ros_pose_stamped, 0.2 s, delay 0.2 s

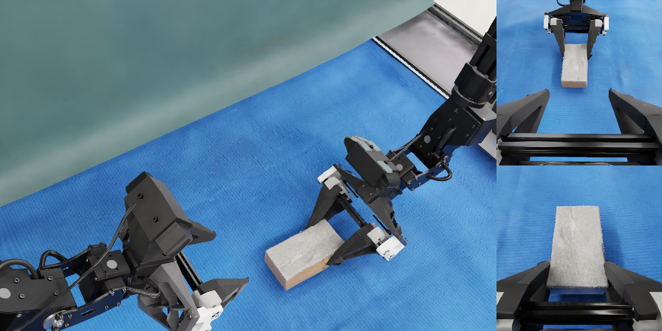R 11 -35 25, 2 87 -50, 100 -3 0, 46. L 0 129 158, 0 -87 -50, -100 -1 0, 68. Camera -292 278 741, 53 -33 -78, -53 -85 0
right_pose: {position: {x: 0.0106, y: -0.0355, z: 0.0250}, orientation: {x: -0.620, y: -0.604, z: -0.359, w: 0.351}}
right_gripper: {position: 0.0461}
left_pose: {position: {x: -0.0002, y: 0.1294, z: 0.1583}, orientation: {x: 0.614, y: -0.610, z: 0.354, w: 0.355}}
left_gripper: {position: 0.0676}

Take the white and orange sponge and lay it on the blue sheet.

right_pose: {position: {x: 0.0264, y: -0.0408, z: 0.0193}, orientation: {x: -0.634, y: -0.593, z: -0.360, w: 0.341}}
right_gripper: {position: 0.0340}
left_pose: {position: {x: -0.0004, y: 0.1293, z: 0.1584}, orientation: {x: 0.614, y: -0.609, z: 0.355, w: 0.355}}
left_gripper: {position: 0.0682}
